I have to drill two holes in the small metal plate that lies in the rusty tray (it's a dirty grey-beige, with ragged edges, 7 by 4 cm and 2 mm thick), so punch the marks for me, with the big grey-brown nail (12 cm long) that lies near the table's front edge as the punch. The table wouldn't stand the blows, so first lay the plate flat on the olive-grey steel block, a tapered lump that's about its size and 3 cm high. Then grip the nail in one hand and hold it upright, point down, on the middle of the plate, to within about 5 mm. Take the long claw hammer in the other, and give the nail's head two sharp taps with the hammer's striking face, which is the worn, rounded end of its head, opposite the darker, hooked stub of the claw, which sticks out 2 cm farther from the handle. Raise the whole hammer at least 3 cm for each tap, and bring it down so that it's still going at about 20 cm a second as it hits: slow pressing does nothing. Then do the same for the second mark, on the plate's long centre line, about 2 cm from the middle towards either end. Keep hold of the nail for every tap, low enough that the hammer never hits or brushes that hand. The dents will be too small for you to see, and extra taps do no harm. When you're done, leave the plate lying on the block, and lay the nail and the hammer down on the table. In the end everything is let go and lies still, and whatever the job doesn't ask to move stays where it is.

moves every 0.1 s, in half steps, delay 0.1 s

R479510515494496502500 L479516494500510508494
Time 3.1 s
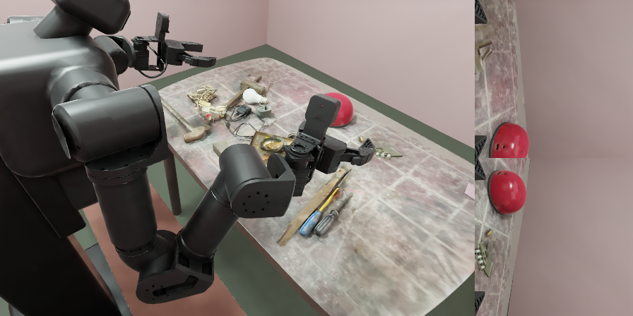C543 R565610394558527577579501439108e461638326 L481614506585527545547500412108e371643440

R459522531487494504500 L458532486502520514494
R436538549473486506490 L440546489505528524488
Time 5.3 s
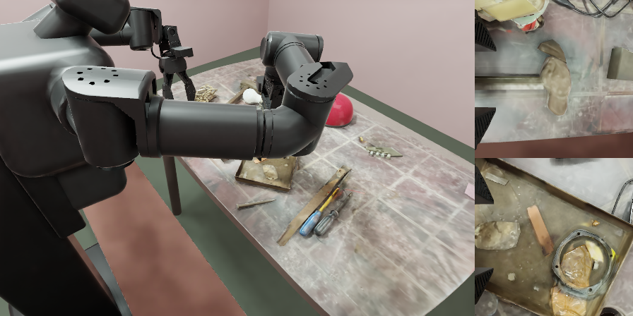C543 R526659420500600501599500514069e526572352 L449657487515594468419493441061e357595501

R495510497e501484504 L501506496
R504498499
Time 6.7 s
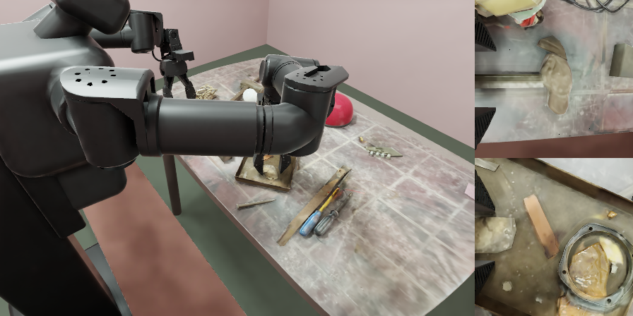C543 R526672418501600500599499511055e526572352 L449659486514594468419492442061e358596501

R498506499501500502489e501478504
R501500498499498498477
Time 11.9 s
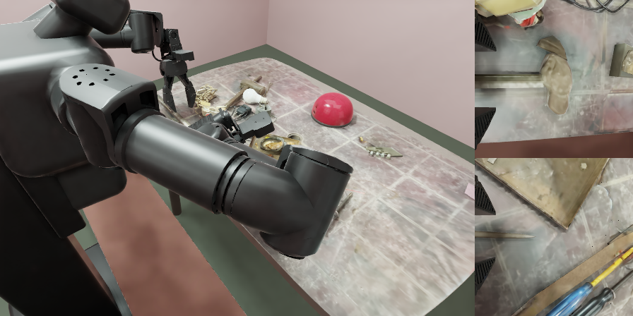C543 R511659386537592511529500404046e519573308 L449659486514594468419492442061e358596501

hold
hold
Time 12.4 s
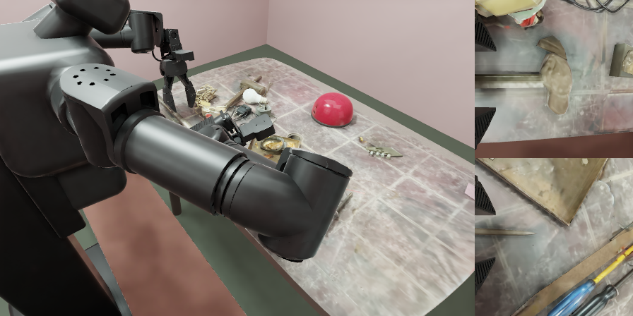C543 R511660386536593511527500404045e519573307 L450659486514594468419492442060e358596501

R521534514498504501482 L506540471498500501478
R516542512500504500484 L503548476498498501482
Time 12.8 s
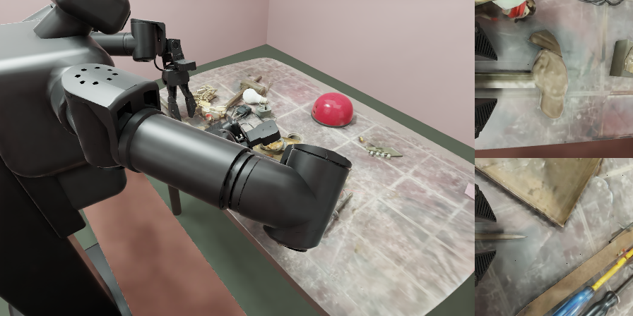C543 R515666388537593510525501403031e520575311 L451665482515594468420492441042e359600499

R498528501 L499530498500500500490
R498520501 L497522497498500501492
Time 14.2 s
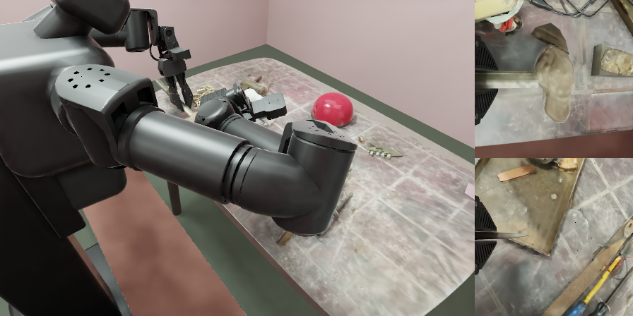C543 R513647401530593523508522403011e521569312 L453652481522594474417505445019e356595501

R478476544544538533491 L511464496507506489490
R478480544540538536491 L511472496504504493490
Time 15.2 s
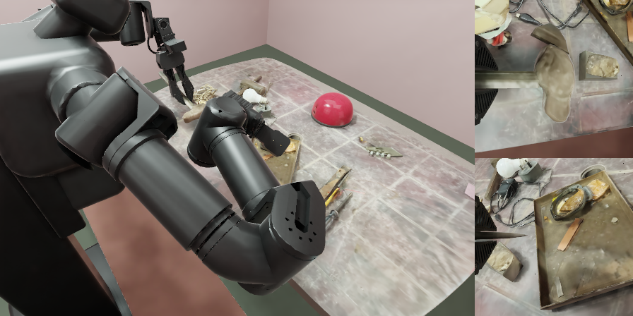C543 R500639423500575566442554439011e511592302 L455646480527593477415512448019e355592501

R488526535536550596491e287696515
R485534532528542590491e297652541
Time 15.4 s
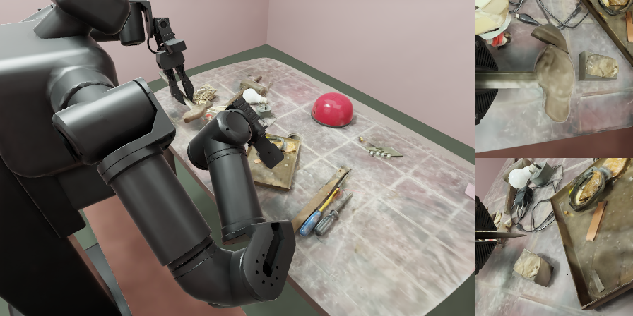C543 R495639431487561578419538456011e493615304 L455646480528593477415512449019e355592501

R478530532518524566491
R473516535514512546491
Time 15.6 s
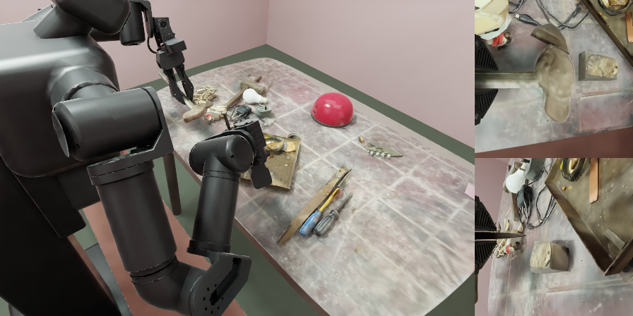C543 R493643434481550585406515470010e474629308 L455646480528593477415512449019e355592501

R475516529508506527491
R475516527504504513491e445524538
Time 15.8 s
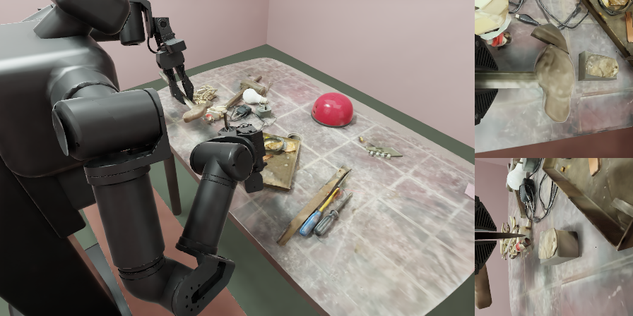C543 R491644437478543587404503474010e467633313 L455646480528593477415512449019e355592501

R486510515e463516528
R490500507
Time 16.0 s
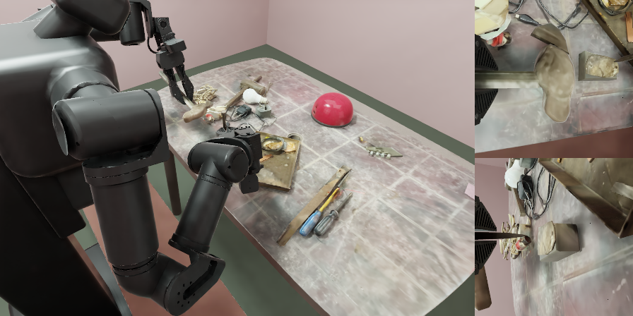C543 R489646439477542588403500475010e463635316 L455646480528593477415512449019e355592501

hold
hold
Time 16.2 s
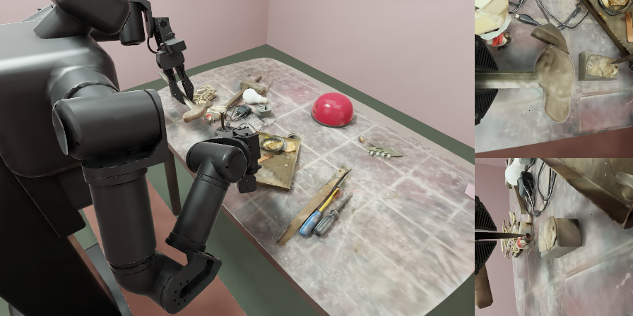C543 R488646440477541588403500475010e461636317 L455646480528593477415512449019e355592501

R500504500 L510476497505504490490
R499508502 L519452494511508480490
R499512502 L528432489519516467490
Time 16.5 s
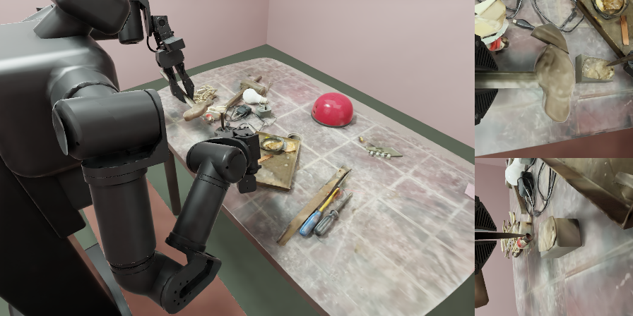C543 R488646440477541588403500475010e461636317 L457642480532592478415518451019e354590501

R499514502e461512524 L533424486523522458490
R501516502e454514529 L535430483523524453490
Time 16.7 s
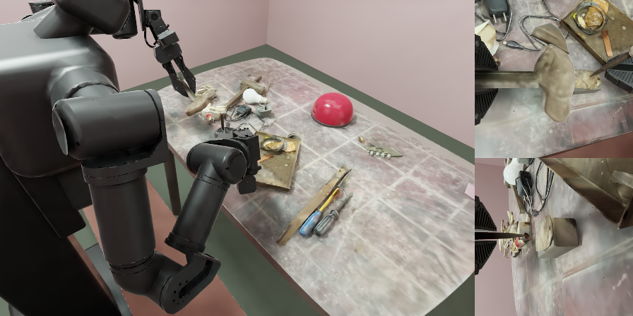C543 R488647440477541588403500475010e461636316 L459637479540590482415529455019e351587501

R497514503 L533444486521524454490
R502514499 L533454479514522450490e461606443
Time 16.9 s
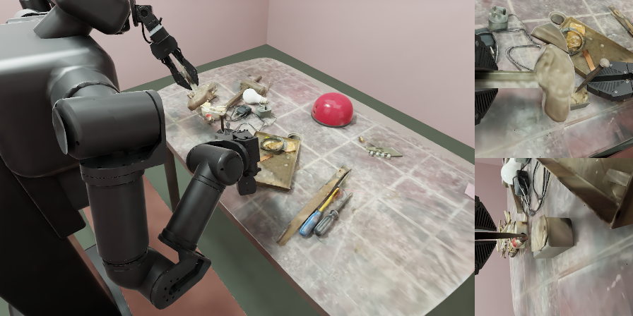C543 R488649440477541588403500475010e455637320 L465627477557581485419551470019e345584499

R502512499 L534456481514522450490
R502510499 L536464483512522450490
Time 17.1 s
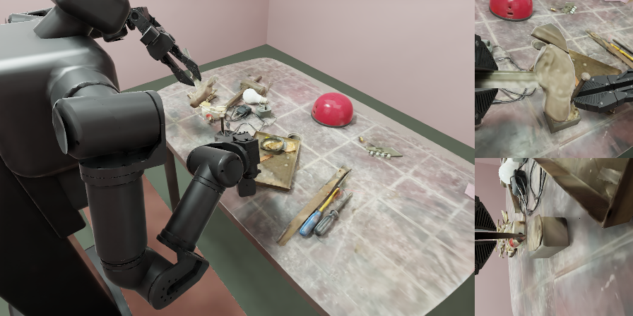C543 R488651440477541588403500475010e455637320 L469622474570570484429567481019e342594493

R500508500e484502509 L539468484509520449490
R500506500e485504511 L541476483503520449490
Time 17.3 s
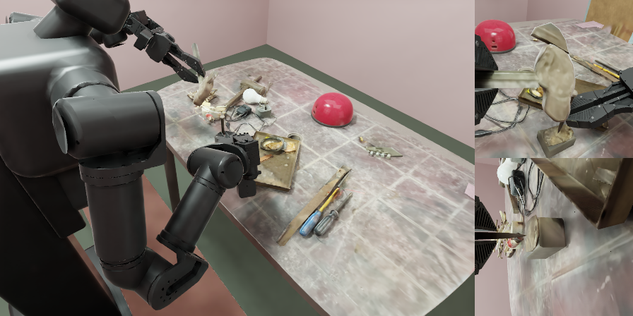C543 R488651440477541588403500475010e454637320 L472618472578560482438578489019e340599489

R498504501 L542480479501522449490
R500502500 L546492480501522449490
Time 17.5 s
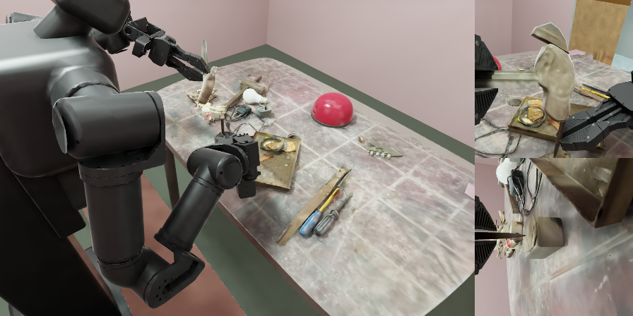C543 R488652440477541588403500475010e453638321 L477614470588540475458591497019e340604486

L551498476499522450490
L551514476497518463490
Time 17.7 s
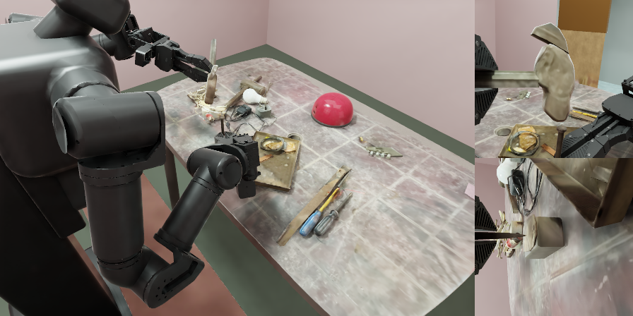C543 R488652440477541588403500475010e452638321 L482613467592523467476597501019e343607486

L552522478496512474490
L539522484496506487490
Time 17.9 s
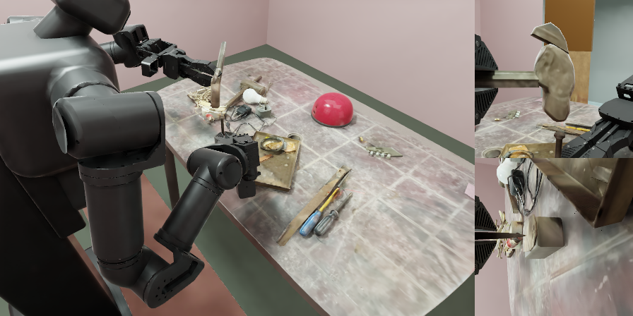C543 R488652440477541588403500475010e452638321 L487615465592512462488599502019e348612486

L526518488
L513506494
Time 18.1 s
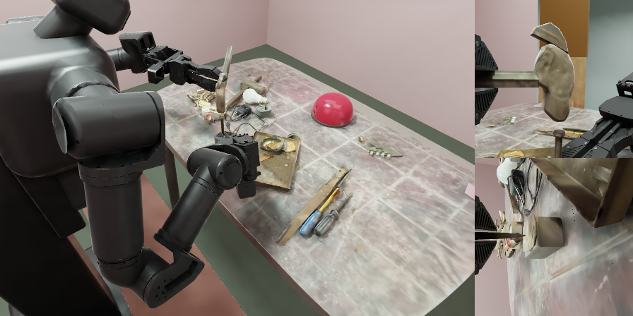C543 R488652440477541588403500475010e452638321 L490618463591509460491600502019e352615486

L505498496
L502494499
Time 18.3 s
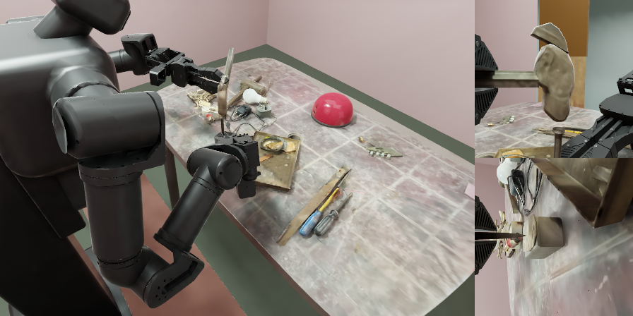C543 R488652440477541588403500475010e452638321 L491619463591509460491600501019e353616486

L502494499
L502496499
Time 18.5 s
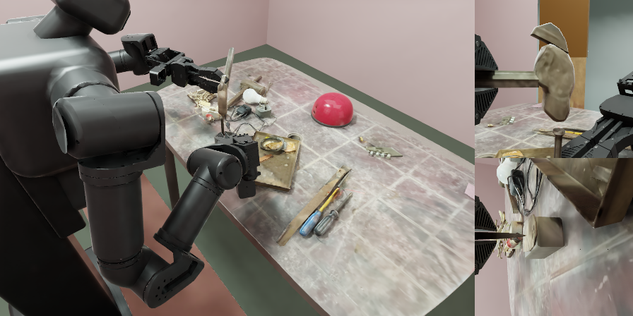C543 R488652440477541588403500475010e452638321 L491618463591508460492600501019e353616486

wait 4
L496482501
L490462503
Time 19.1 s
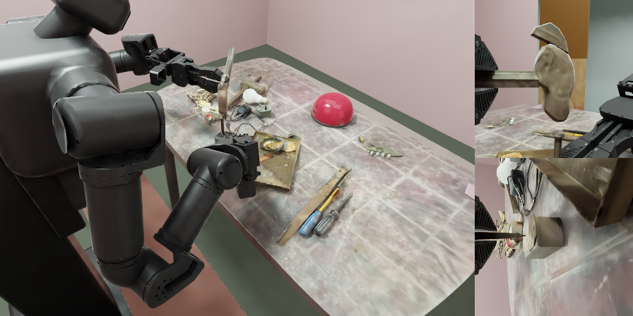C543 R488652440477541588403500475010e452638321 L491617463591508460492600500019e353616486

L492458502
L496466501
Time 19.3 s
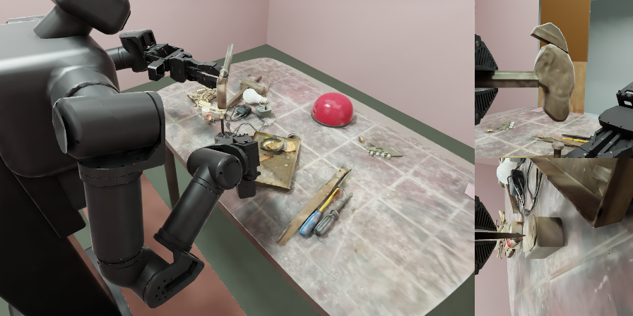C543 R488652440477541588403500475010e452638321 L491613463591507460492600500019e353615487

L498536501
L500598500
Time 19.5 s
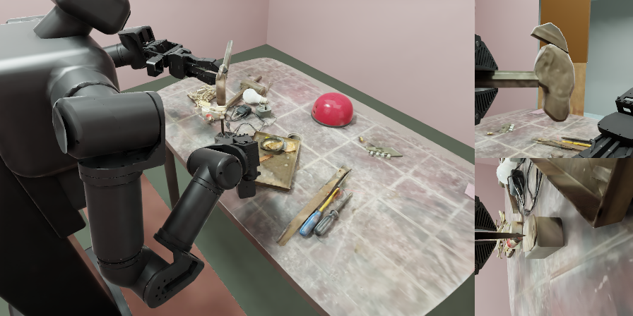C543 R488652440477541588403500475010e452638321 L490611463591506460493600500019e352615487

L498556499
L497462497
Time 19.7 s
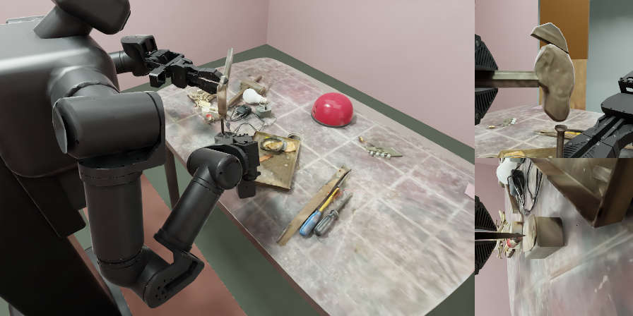C543 R488652440477541588403500475010e452638321 L491620463591507460492600501019e353616485

L500428500
L500442500
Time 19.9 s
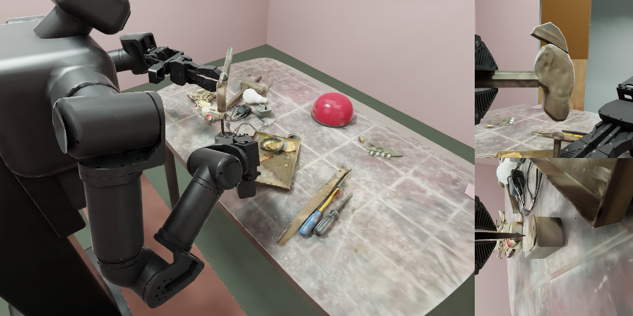C543 R488652440477541588403500475010e452638321 L490615463591507460492600499019e352615486

L498528501
L498596499
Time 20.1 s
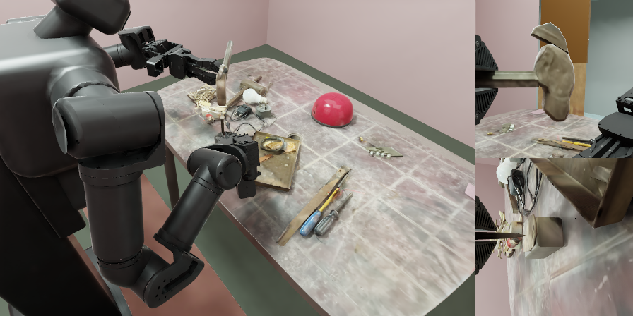C543 R488652440477541588403500475010e452638321 L491611463591507460492600500019e352614487

L498568499
L498486499
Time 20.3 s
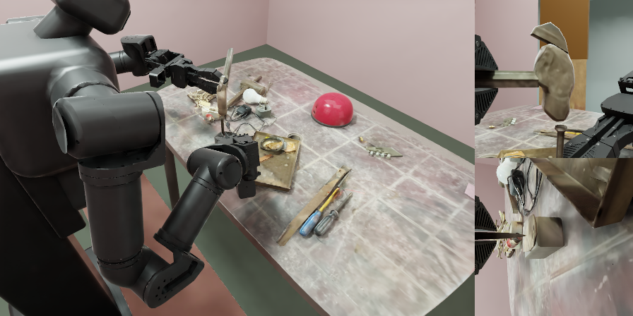C543 R488652440477541588403500475010e452638321 L491620463591507460493600501019e353616485

R500490500 L500456500
R500478500 L500458500
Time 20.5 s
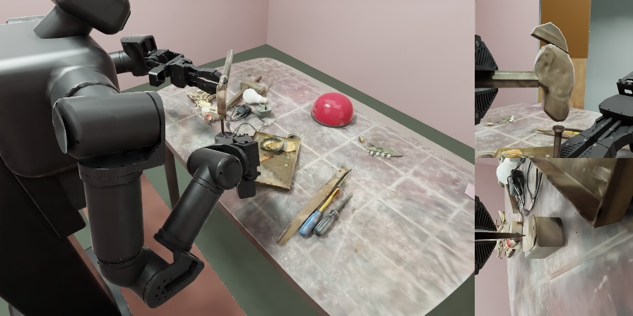C543 R488652440477541588403499475010e452638321 L490618463591507460492600500019e352616485

R497472505 L497476503
R495470512 L496482507
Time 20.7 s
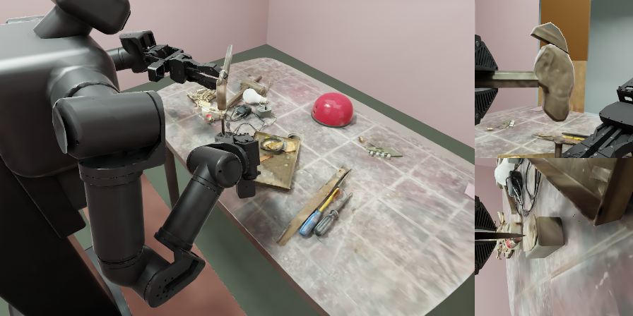C543 R488652440477542588403498476010e453638321 L490615463591507460492600500019e352615486

R491478519 L494494514
R491486524 L491500519
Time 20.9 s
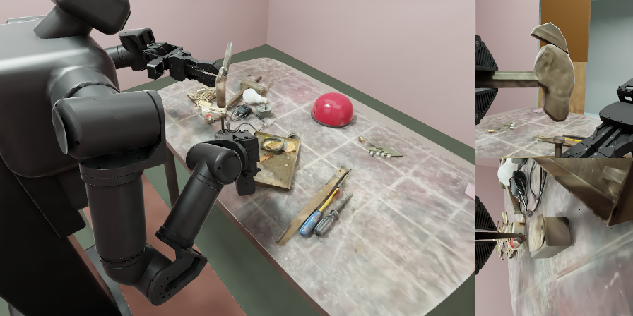C543 R488650441477542588403499476010e454638322 L490613464591507460492600500019e352614487

R491490524 L491504519
R493494519 L494506514
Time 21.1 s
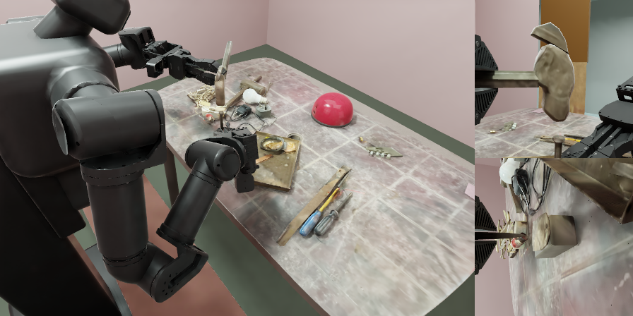C543 R487649442477542588403499475010e454638323 L489613466591507460492600500019e352614487

R495492512 L496506507
R497492505 L497504503
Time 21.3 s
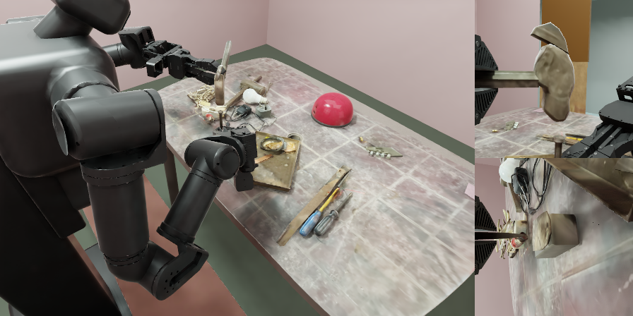C543 R487649444477542588403499475010e454639324 L489613467591507460492600500019e352613488

R499490504
R499490504
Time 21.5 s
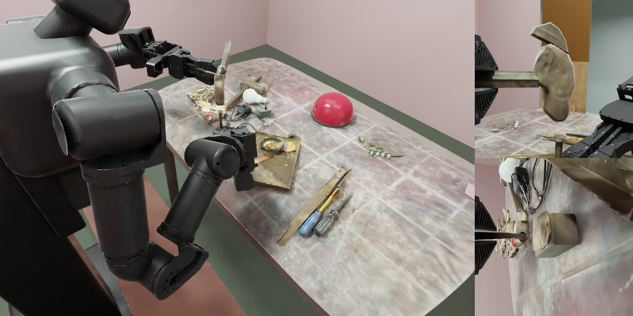C543 R487649444477542588403499475010e454639325 L489613468591507460492600500019e352613488

R499490504
R499490504
R499492502
R499494502
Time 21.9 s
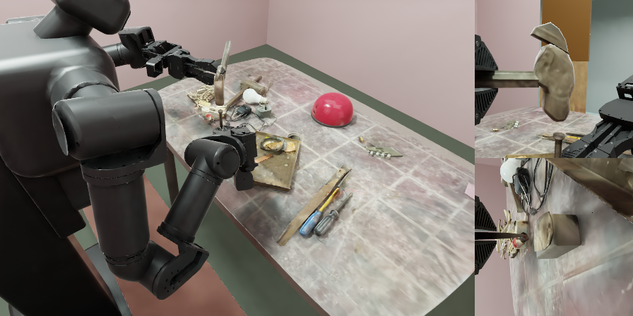C543 R487649444477542588403499475010e455639325 L489614468591507460492600500019e351613488

hold
hold
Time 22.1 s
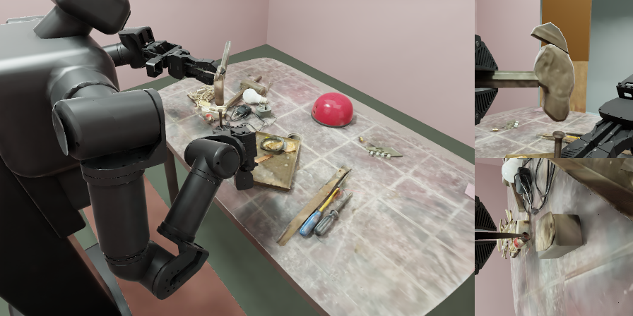C543 R487648444477541588403499475010e455639325 L489614468591508460492600500019e351613488

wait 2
R498504501 L500496500
R498510501 L502492499
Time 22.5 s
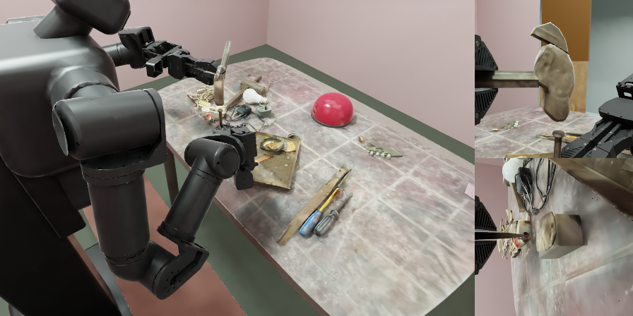C543 R487648445477541588403500475010e454639325 L489614468591508460492600500019e351613488

R498516499 L502490499
R499518498 L502488501
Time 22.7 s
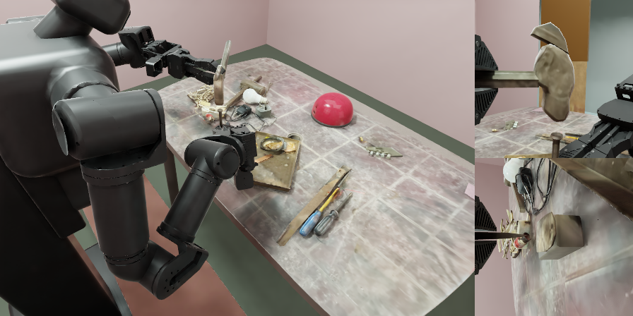C543 R487649445477541588403500475010e454639325 L488613467591507460492600500019e351613488

R499518498 L501488504
R499516498 L501488504
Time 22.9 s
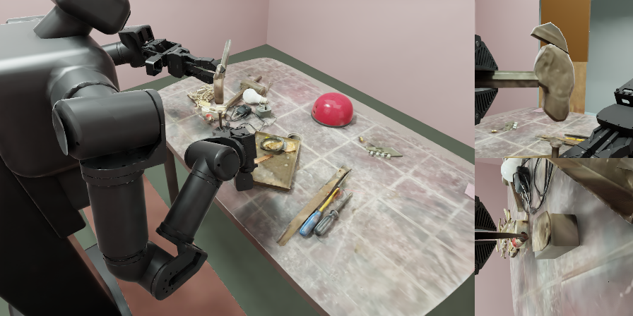C543 R486650445477541588403500475010e454639324 L488612467591507460492600500019e351612488

R499514496 L503490503
R501512498 L502490501
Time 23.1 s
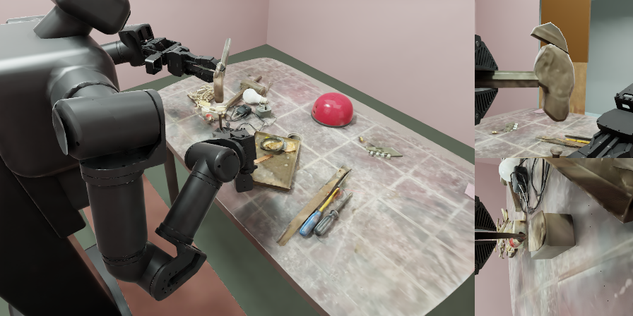C543 R486651445477541588403500475010e453639324 L489611467591507460492600500019e351612488

R501508498 L502546501
R499506498 L501604502
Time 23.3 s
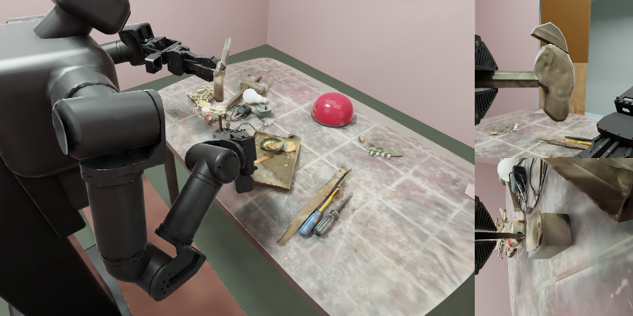C543 R486652445477541588403500475010e453639324 L489611467591507460493600501019e352613488

R499504498 L501554502
R499504498 L500460500
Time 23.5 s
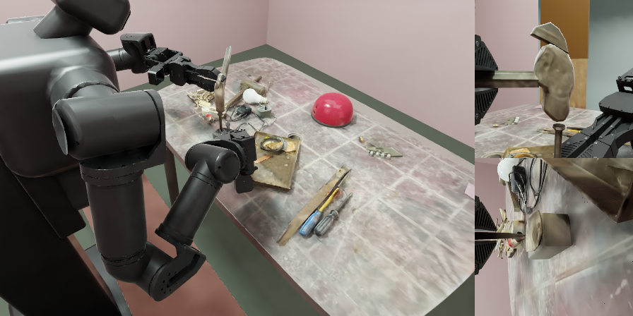C543 R486652445477541588403500475010e453639324 L489619467591507460493600502019e352615486

R499504498 L501428502
R499504498 L502442501
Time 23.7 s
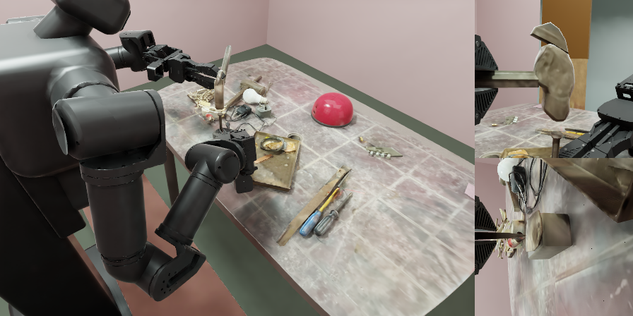C543 R486652445477541588403500475010e453639324 L489615467591508460492600500019e352613487

R499504498 L502528501
R499504498 L501594502
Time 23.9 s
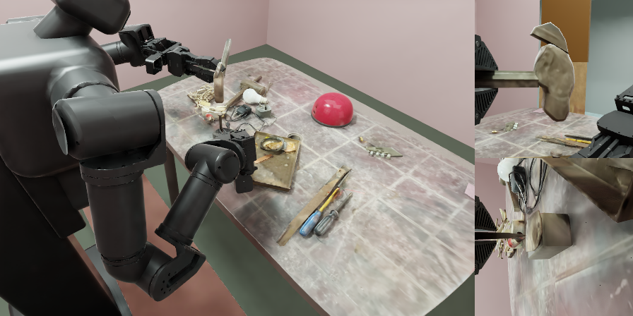C543 R486652445477541588403500475010e453639324 L489612467591507460493600501019e352613488

R499504498 L498566501
R501504498 L500486500
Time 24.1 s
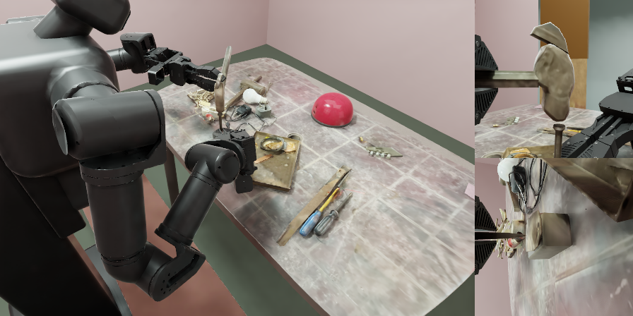C543 R486652445477541588403500475010e453639324 L489620467591507460493600501019e352615486

L502462501
L502470501
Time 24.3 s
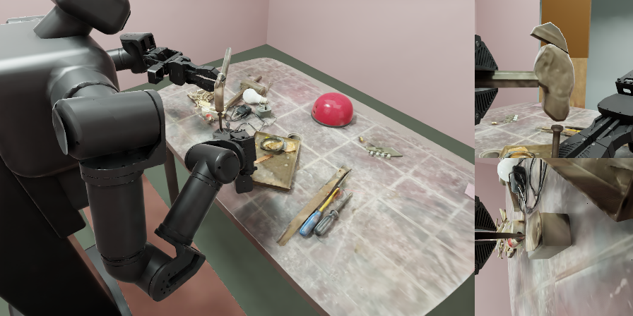C543 R486652445477541588403500475010e453639324 L489618467591508460492600500019e352614486

L501488502
L501494502
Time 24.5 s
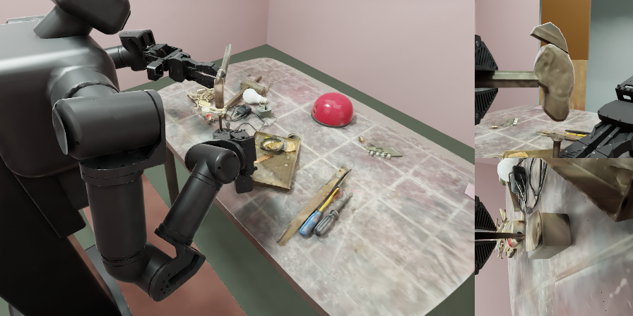C543 R486652445477541588403500475010e453639324 L489616467591507460492600500019e352614487

hold
hold
